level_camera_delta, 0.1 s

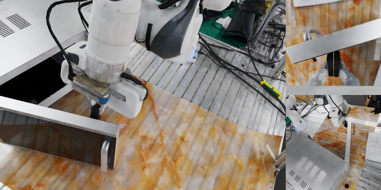R -54 536 323, -13 97 -21, -88 -1 48, 0. Camera 784, 10 79 61, 99 -13 0

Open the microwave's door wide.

R488498452495503501500
